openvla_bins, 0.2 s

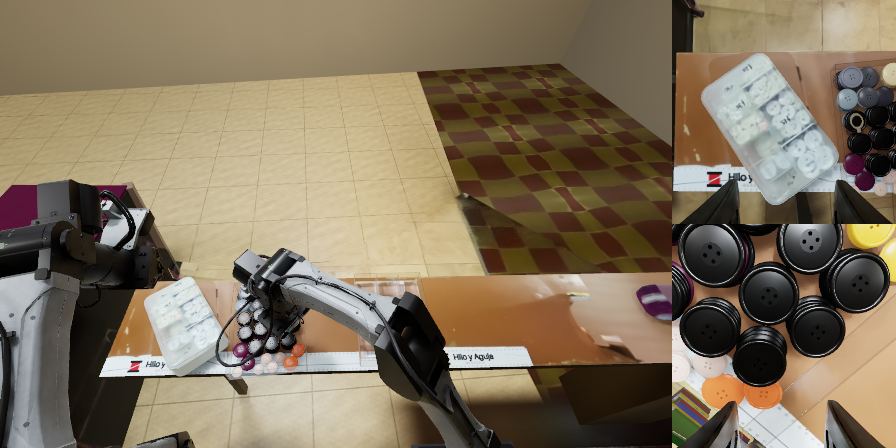R -111 229 755, -5 59 81, 61 -62 49, 41. L -343 86 594, -4 23 97, 100 0 4, 43. Camera 815, 1 -65 -76

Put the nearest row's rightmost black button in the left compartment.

129 131 131 128 131 129 107 128 128 128 128 128 128 110
